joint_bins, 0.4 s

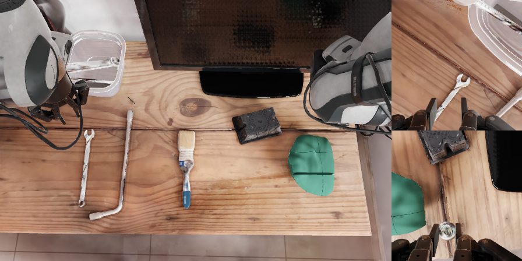R joints -21 23 6 -141 -10 163 -88, 460 -386 115, -1 -1 -100, 99 -13 0, 24. L joints -33 23 25 -139 -17 149 -28, 438 253 126, -16 5 -99, 55 -83 -13, 34. Camera 153 -60 884, 31 1 -95, 1 -100 0

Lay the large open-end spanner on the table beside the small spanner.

128 128 128 128 128 128 128 0 109 125 150 138 137 114 63 95
